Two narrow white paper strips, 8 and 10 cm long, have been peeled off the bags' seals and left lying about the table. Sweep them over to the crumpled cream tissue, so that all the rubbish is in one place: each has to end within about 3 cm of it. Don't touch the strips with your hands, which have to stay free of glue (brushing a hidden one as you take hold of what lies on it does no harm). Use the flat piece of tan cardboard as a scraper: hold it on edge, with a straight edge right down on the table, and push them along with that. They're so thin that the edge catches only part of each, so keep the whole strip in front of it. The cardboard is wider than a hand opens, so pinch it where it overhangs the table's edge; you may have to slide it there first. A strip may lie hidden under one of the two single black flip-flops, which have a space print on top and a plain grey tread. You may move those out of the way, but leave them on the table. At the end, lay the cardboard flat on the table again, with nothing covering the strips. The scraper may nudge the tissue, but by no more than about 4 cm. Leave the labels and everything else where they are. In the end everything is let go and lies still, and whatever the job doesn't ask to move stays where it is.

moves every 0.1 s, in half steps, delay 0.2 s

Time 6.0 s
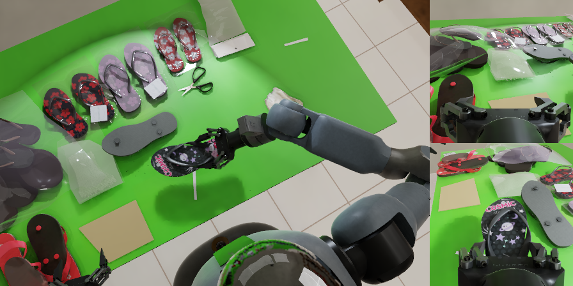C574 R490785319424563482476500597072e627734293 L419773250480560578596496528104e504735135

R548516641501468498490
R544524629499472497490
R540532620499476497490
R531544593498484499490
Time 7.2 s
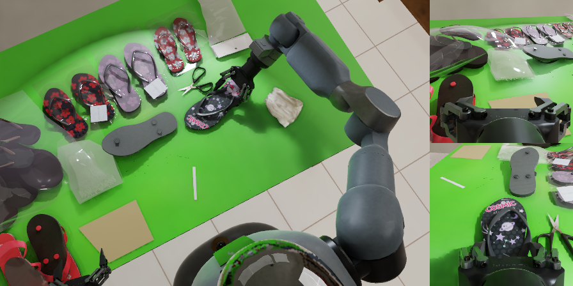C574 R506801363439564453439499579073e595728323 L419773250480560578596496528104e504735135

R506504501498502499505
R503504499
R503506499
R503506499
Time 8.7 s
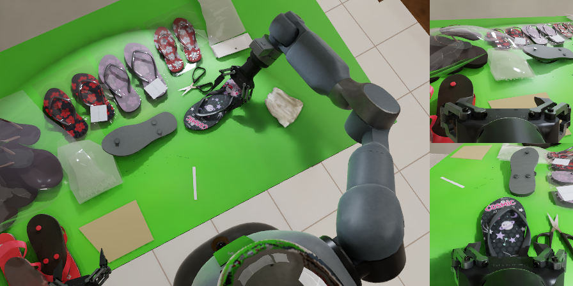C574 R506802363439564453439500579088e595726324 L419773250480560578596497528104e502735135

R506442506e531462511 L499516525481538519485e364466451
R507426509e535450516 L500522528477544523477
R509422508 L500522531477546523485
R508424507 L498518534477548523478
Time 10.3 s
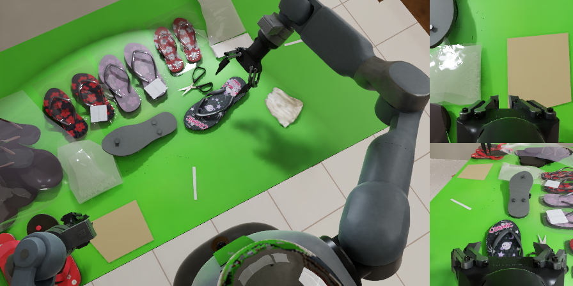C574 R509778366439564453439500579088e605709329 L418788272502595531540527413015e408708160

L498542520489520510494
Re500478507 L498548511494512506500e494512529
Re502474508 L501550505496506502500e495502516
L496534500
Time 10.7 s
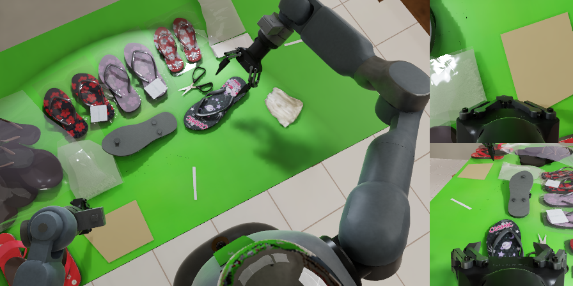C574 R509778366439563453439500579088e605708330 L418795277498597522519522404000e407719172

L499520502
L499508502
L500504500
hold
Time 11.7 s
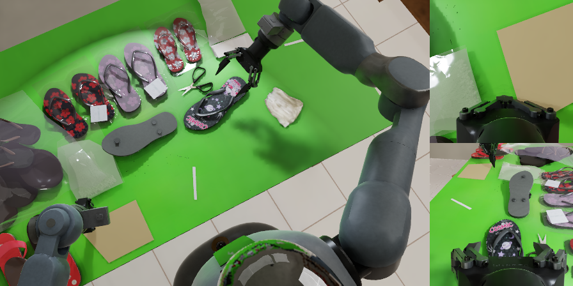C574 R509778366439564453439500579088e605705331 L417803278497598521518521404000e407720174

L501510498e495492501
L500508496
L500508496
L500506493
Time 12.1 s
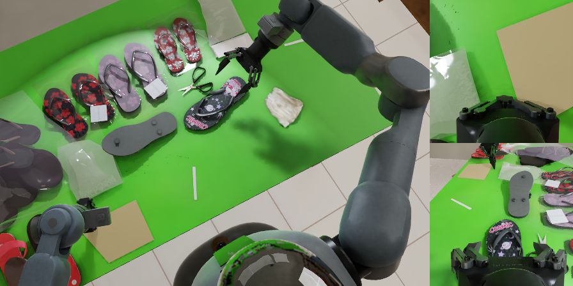C574 R509778366439564453439500579088e605705331 L418804278497598522517522404000e407720174

L501506491
L506504483
L511504474
L516508465
L521508461
L525506454
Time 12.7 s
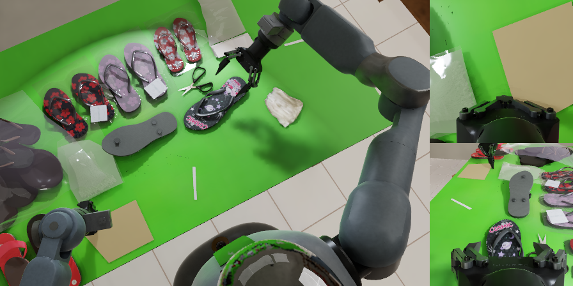C574 R509778366439564453439500579088e605705331 L418804276497597522517522404000e406718172

L527506455
L519506469
L516504473
L515504472
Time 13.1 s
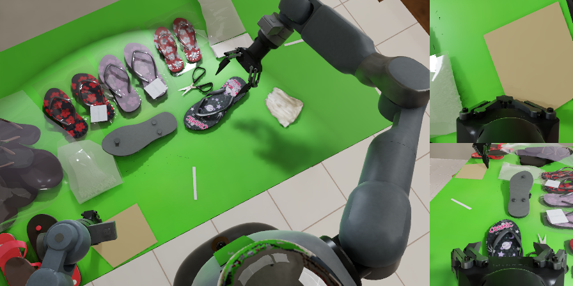C574 R509778366439564453439500579088e605705331 L421804270496597522517523404000e406713167

L515504472
L512504479
L511504481
L510504483
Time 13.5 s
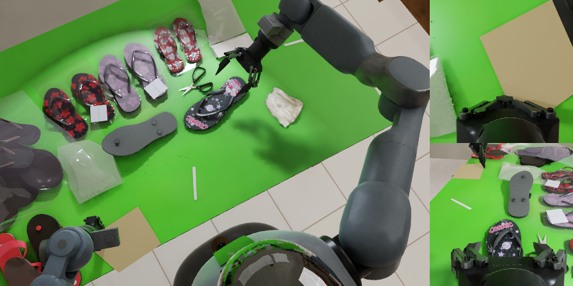C574 R509778366439564453439500579088e605705331 L423804266497597522517522404000e406711165

L509504482
L509508482
L508506484
L509506485
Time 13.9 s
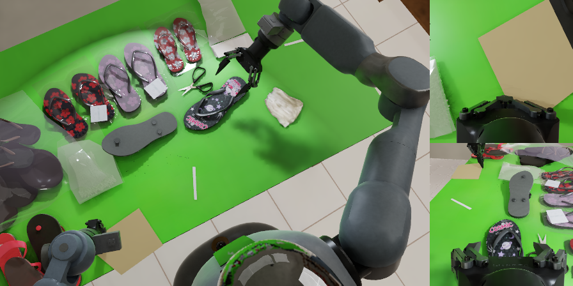C574 R509778366439564453439500579088e605705331 L425804264497597522517523404000e406709163

L508506486
L507504488
L504508489
L503508490
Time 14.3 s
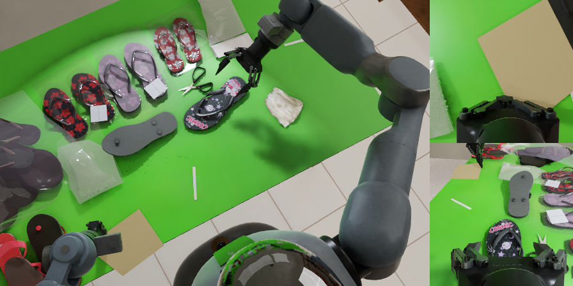C574 R509778366439564453439500579088e605705331 L425804263497597522517523404000e406708163

L503508490
L500500500500500500500
hold
L501500498
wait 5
L500490500
L500480500503500499500
L497454501515500502500
L500434496523502504500
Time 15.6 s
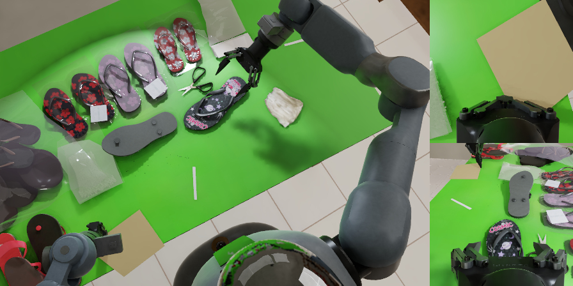C574 R509778366439564453439500579088e605705331 L426803263497597522517522404000e406705162

L510442476535504507514
L519456465546504509510
L528476442553506509519e509302520
L532482435561506506512e506366534
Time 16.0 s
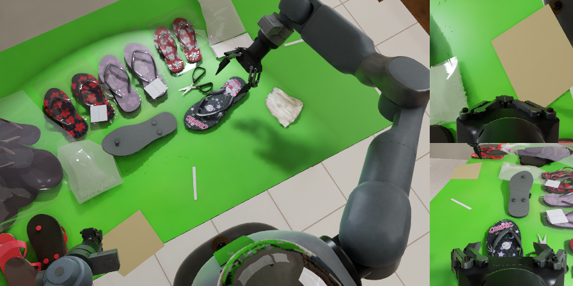C574 R509778366439564453439500579088e605705331 L425792262494590542516543411005e406683156

L533488422569506506519e496438530
L531488414575508508513e490508517
L533494394575512508512e488560500
L539498381574518505507e493602484
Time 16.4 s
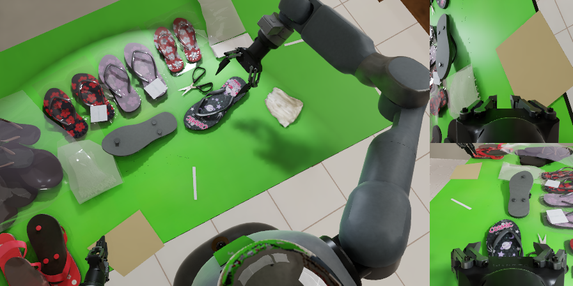C574 R509778366439564453439500579088e605705331 L428789256492569572510572431026e406665158

L540512370569524502500e504630470
L535528372563526500500e520644463
L517552405547522503500e533646464
L502566438537518504500
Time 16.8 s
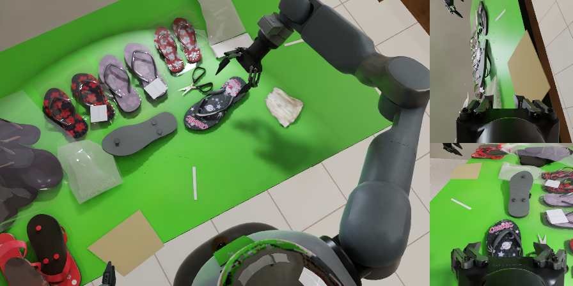C574 R509778366439564453439500579088e605705331 L436787238501526596503596474035e406681156

L496568472526512504500
L491572492515508502500
L491544504510504503500
L492528505e526532488
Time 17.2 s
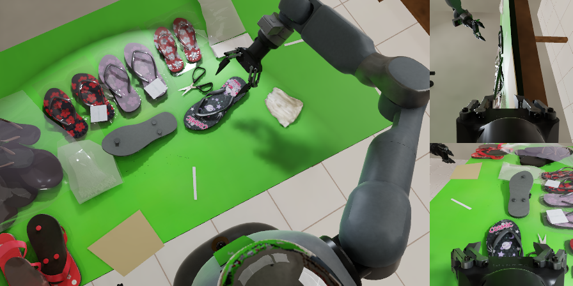C574 R509778366439564453439500579088e605705331 L439799228513501599502600498035e414707150

L496512500
L498506499
hold
hold
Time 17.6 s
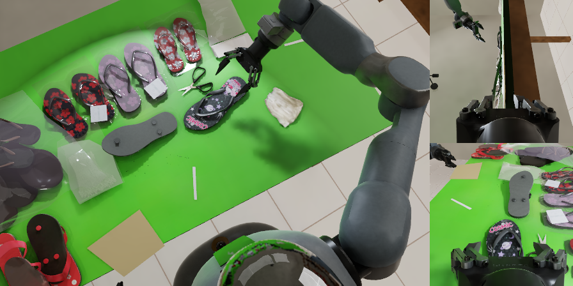C574 R509778366439564453439500579088e605705331 L438804229514498599500600501035e418714149

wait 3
L504500505
L507500511
L512500523
L514500534501498498500
L511496539501498498489e511504490
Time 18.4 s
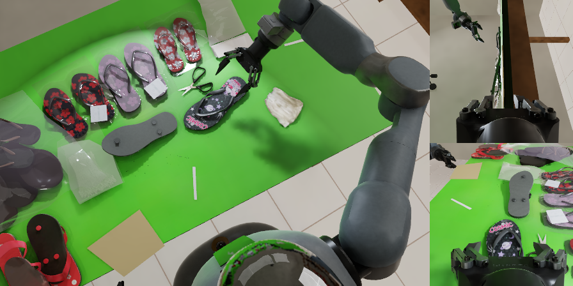C574 R509778366439564453439500579088e605705331 L439804230514499599501600501035e418715149

L508496537500500500489e512502488
L503496523500500500489
L503496514501500498495
L503498507501500498475
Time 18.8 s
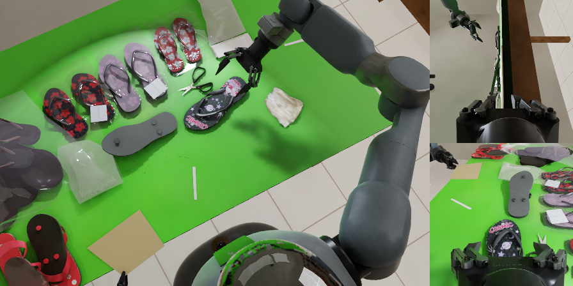C574 R509778366439564453439500579088e605705331 L441805236514500599501600500026e420715148

L501498503500500500477
L501498503500500500486
hold
hold
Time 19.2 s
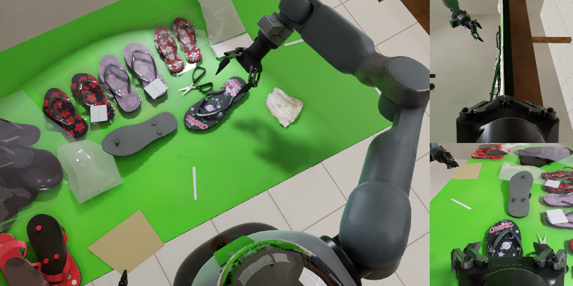C574 R509778366439564453439500579088e605705331 L441804238514499599502600500002e420715148

hold
L499492502
L497486501
L497464505
L498444511e487454490
L500428528e482444491
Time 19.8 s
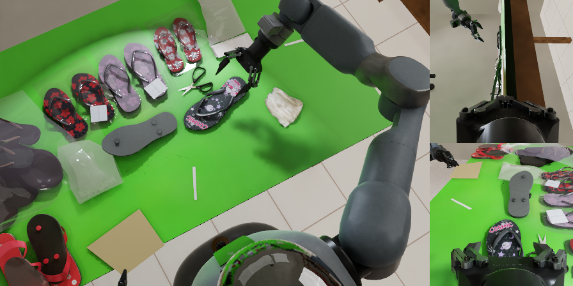C574 R509778366439564453439500579088e605705331 L441802238514500599501600500002e419713148

L503422542
L502436539
L504456528
L502480513
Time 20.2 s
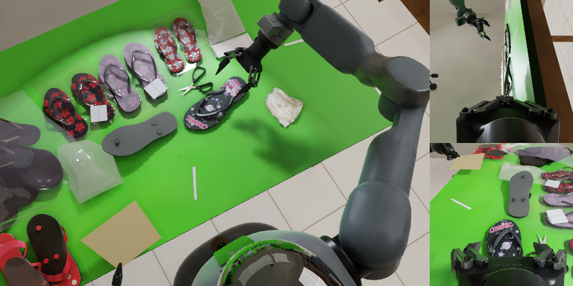C574 R509778366439564453439500579088e605705331 L440790244514500599501600500002e415703147

L500490504
hold
hold
hold
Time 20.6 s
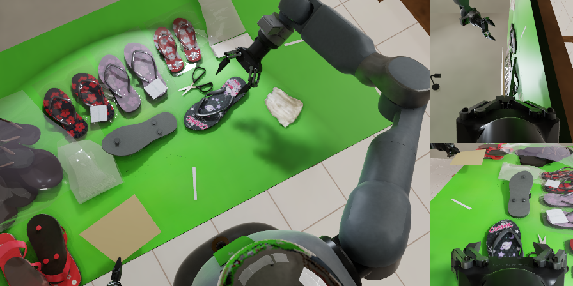C574 R509778366439564453439500579088e605705331 L441786246514499599502600500002e413699148

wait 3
R498498499503500499500 L499496513500498500499
R495498497504500500500 L499492525499496497499
R483494494514502504494 L498476569497494493499
R471490490525504505495 L498464608493490491499
R455484478536504510487 L500450633496488491499
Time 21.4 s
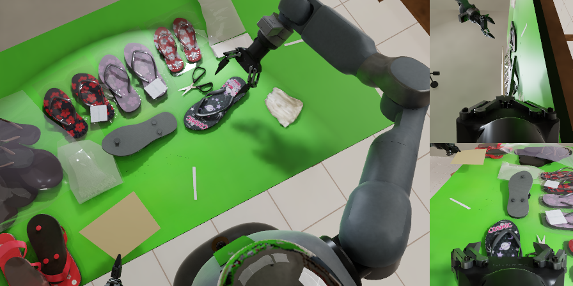C574 R508777366438565456440497580088e607704330 L440785250511501599503600498002e412699149

R441478470544504512489 L504450638495488490499
R435474461548502513482 L504454642496486488499
R430472458550502514488 L505454643497486489499e523572500
R428472457552504515482 L504458642496488488499e533592508
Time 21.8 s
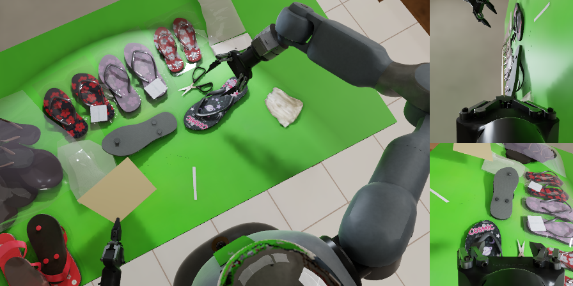C574 R499774366432570480446470578074e618700325 L439779276502508600509599491002e412702151

R430472458553504513488 L496460642496486488499
R432474454548504513482 L496460642496486491499
R430476458547504514487 L499462642495486490499
R432482462542504511485 L498462643495486490499
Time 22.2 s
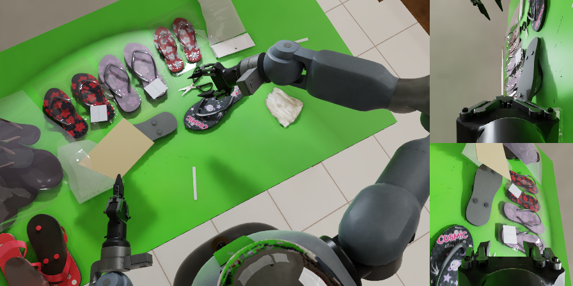C574 R485768362425565512454436562053e623699321 L439774304493515599518597487002e418720155

R432484462539504509491 L499464642495488490499
R435484473534504509494 L495470632496488491499e542596616
R437488474526502507500e454552510 L494472622495488492499e548582618
R438490484524502507500e451554508 L495486579497492493499
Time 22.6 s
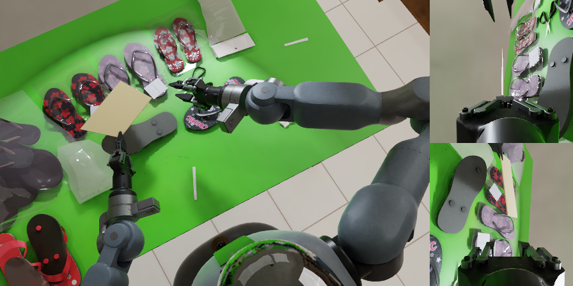C574 R471764357421551535463416539037e619705323 L439768332485521597527595483002e423741173

R438490486521502508500 L492486544499496497499
R447496491519504504500 L494500517
R455496494517504503500 L499496509e526520504
R470498496510502503500 Le533522496
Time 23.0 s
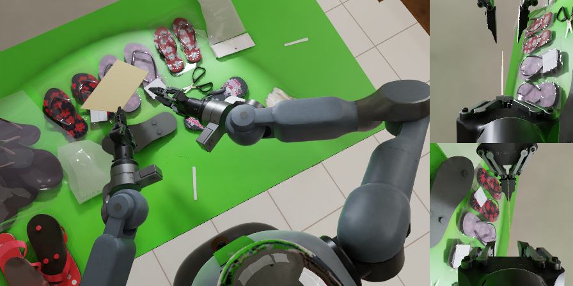C574 R459761354420540545468408524036e609714325 L438765346481524595532593482002e429751187

R486502501e490528489 L503504499
R497502505e500522488
R500504500
hold
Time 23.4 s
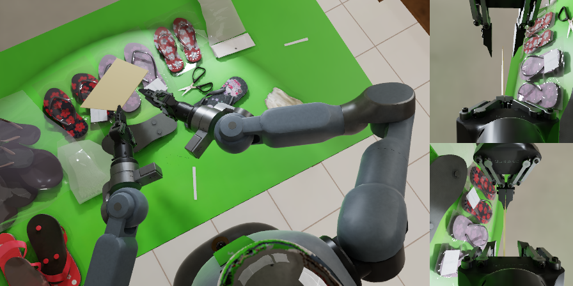C574 R453760353420535548470406518036e604719325 L438765347481525595532593482002e433753187

hold
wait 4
R491504507
R484508511
R470514519
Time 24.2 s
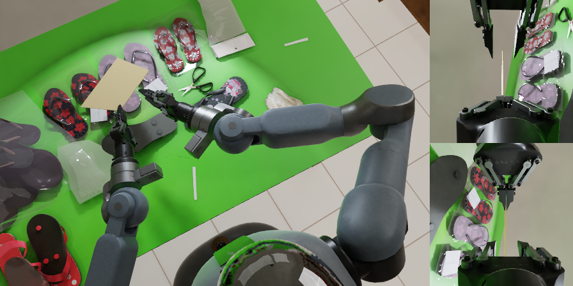C574 R453760353420536548470407519036e603720325 L438765347481524595532593482002e433753188

R460518527
R461516530503500499487e465534493
R468514530503500499487e469534489
R480514518498502499488
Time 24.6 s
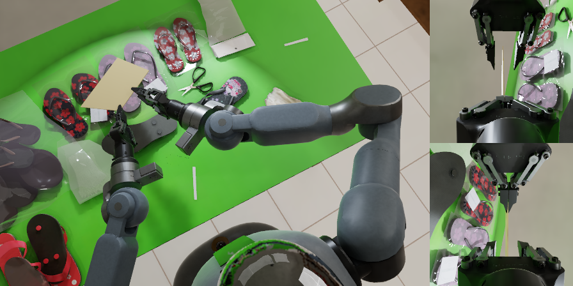C574 R445763357419535548469406517032e597723325 L438765347481524595532593482002e433753188

R489510510498502499494
R494502506500500500477
R500500504500500500479
R501498503502500501488e501506494
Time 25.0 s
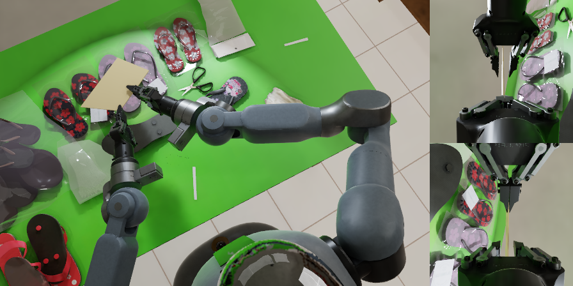C574 R442766359420536548469407519016e593727324 L438765347481524595532593482002e433753188

hold
hold
hold
hold
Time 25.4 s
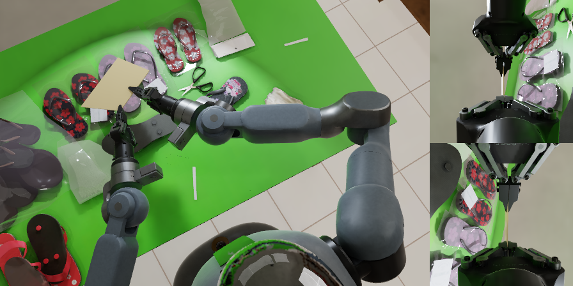C574 R442765360420535548469406518002e593728324 L439765347481525595532593482002e433753188

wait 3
L497500501500500500525
L497500501500500500525
L500500500500500500519
L502498501500500500506
hold
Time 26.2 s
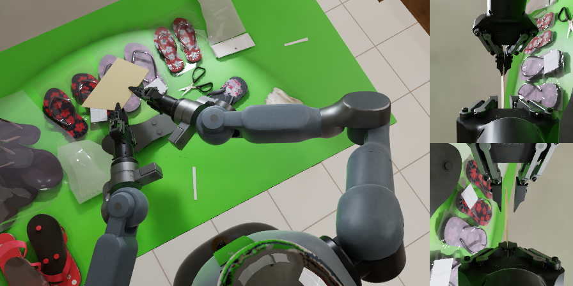C574 R442765360420535548469406518002e593728324 L438765347481525595532593482024e433753188

hold
hold
L505498491500500500505
L505496484500500500505
L505490456500500500517
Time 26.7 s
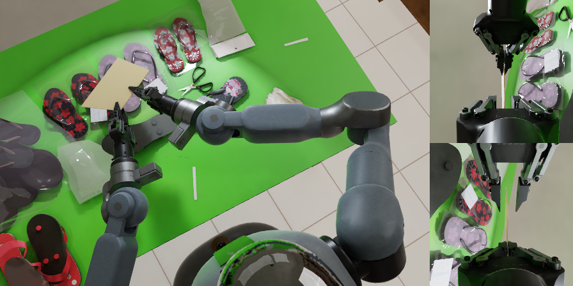C574 R442765360420535548469406518002e593728324 L438765347481525595532593482026e433753187

L504484435500500500514e520496432
R505498491499496495499e507508492 L496480414499500502527e521484407
R510496483499494490499e510504495 L485478400499500502520
R525486454499484478499 L466482393495500509529
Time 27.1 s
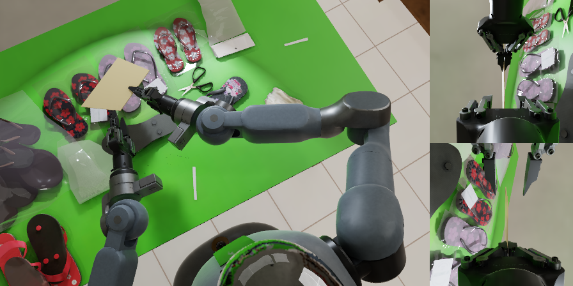C574 R443766360420537547467407518002e594727324 L438762335480525595531593482047e433749175

R539482428497474466499 L457488393490500513519
R545464417500468461499 L452496394487500518526e489416398
R546466411500466458499 L451500396485500521518e498412403
R546470411501466456499e495454525 L454508405484500519522
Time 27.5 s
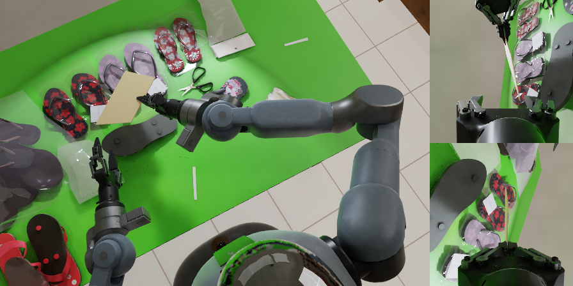C574 R450765350424554536448416515002e598721326 L429760316477528593525594478076e430737157

R544474415501464456499e478464522 L459504417486500515514
R539480416500466458499 L475504448490500508510
R536482421500466458499 L492502474494500506500e516488477
R532490419500466458499 L499500490e524512487
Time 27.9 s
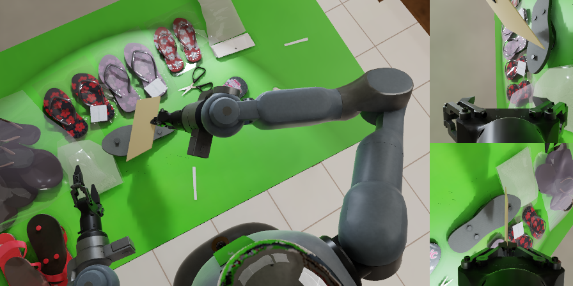C574 R462762330442580516419442497002e594710333 L419761297472535590513594468101e429720142

R533496426500468458499 L502500497
R533504429499468455499
R530506434501468456499e405440522
R527512439500470461499e413436518 Le516514496
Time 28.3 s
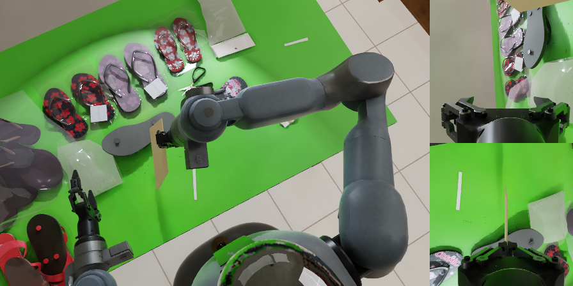C574 R471762312469595503407471476002e579702338 L419761295472535589512594467102e431720140

R527518451503474464499 Le520518493
R522532464500482472499
R517540475501486479499e453464500
R514546488501492487499e472472500
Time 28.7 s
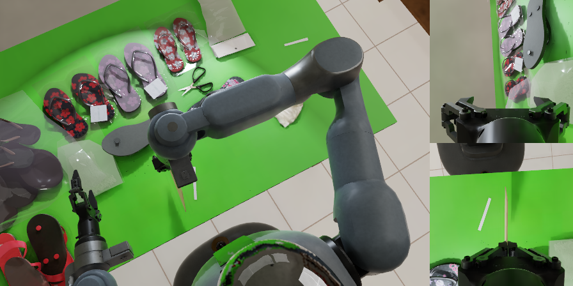C574 R476765301492600499409492460002e565693340 L419761295472535589512594467102e433722139

R508546495501496494499
R506534501 Le514512497
R503522499e490470501 Le516514496
R500510500e490464501
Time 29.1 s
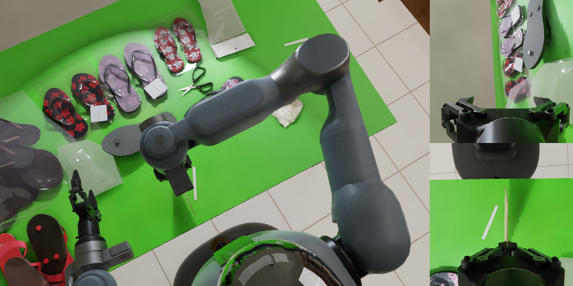C574 R479775298500600499411499455002e558689340 L419761295472535589511594467102e434722139

R500500507
hold
hold
hold
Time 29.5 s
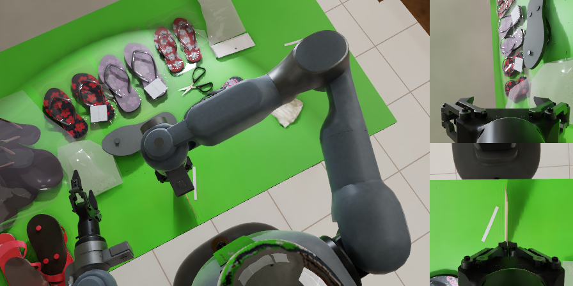C574 R479776298500600499411499455002e558686340 L419761295472535589512594467102e435724139

R499502502
R499510502
R502514501e488466500
R503514499e485454498
R500508507
R501510503
R505510503e492470498
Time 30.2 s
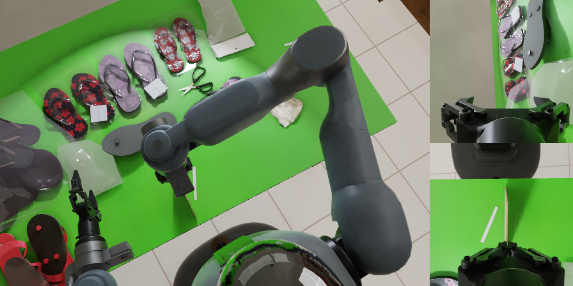C574 R479778298500600499411499455002e556680340 L419761295472535589512594467102e435724139

R509506505e492460498
R524504514
R539502521
R554500527502494497499
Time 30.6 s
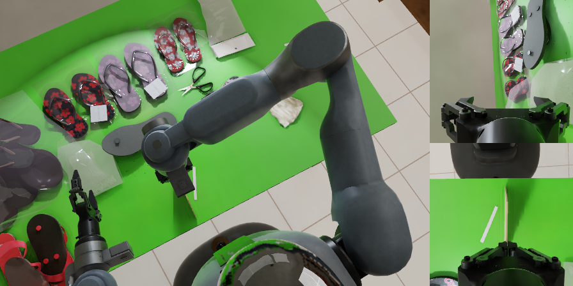C574 R479778298499600498411498455002e556675340 L419761295472535589512594467102e435724139

R561504527501488498499e552476503
R560508529501486498499e556476501
R563510531499484497499
R562512533499482497499
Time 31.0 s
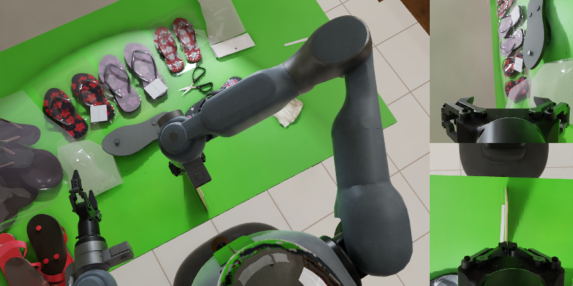C574 R488778304499600499413498451002e565672341 L419761295472535589512594467102e435724139

R566516535500484496499
R574514540501484494499e566496495
R580510546501488494499
R569514541501490494498
